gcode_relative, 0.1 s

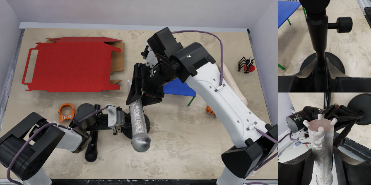R 261 6 248, -5 61 -79, 0 -79 -61, 40. L 242 -3 83, 10 -99 -7, -99 -10 -5, 13. Camera 13 10 862, 41 -3 -91, 0 -100 3

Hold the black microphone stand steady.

T1 G91 G1 X-0.2 Y-0.3 Z-0.5 A0.0 B0.0 C0.0 S19.7
T2 G91 G1 X2.0 Y1.3 Z-0.3 A0.2 B-0.4 C0.3 S0.0
